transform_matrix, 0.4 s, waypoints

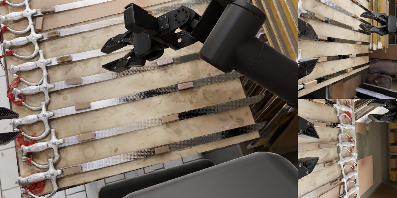R 450 79 142, 9 80 -59, 99 -11 1, 39. L 317 324 152, 0 -86 -51, -100 0 0, 39. Camera 151 32 802, 24 -5 -97, -21 -98 0
right matrix: 0.054 0.994 0.095 0.450 0.590 -0.108 0.800 0.079 0.806 0.013 -0.592 0.142; gripper: 0.039
left matrix: 0.005 -1.000 0.002 0.317 -0.505 -0.004 -0.863 0.324 0.863 0.003 -0.505 0.152; gripper: 0.039

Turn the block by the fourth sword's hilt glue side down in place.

right matrix: 0.057 0.994 0.094 0.450 0.591 -0.110 0.799 0.066 0.805 0.010 -0.594 0.148; gripper: 0.040
left matrix: 0.004 -1.000 0.002 0.318 -0.505 -0.004 -0.863 0.324 0.863 0.002 -0.505 0.152; gripper: 0.040
